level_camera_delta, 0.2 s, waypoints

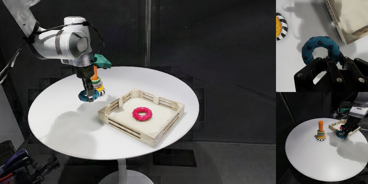R -219 430 713, 3 100 1, 42 0 -91, 23. Camera 531, 0 49 87, 100 0 0

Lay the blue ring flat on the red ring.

R583497483498498503477
